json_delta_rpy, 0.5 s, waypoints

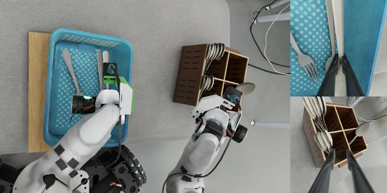R 268 -308 200, 49 -69 -53, -50 -72 48, 19. L 294 -43 78, 33 -30 -90, -4 -95 31, 7. Camera 312 193 716, -5 -47 -88, -1 -88 48

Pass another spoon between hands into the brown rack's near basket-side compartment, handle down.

{"right": {"position": {"x": -3.0, "y": 0.5, "z": -0.6}, "rotation": {"roll": 0.4, "pitch": 0.1, "yaw": -0.4}, "grip": 0.51}, "left": {"position": {"x": 1.9, "y": -10.7, "z": 27.8}, "rotation": {"roll": -14.0, "pitch": 1.6, "yaw": 2.0}, "grip": 0.00}}
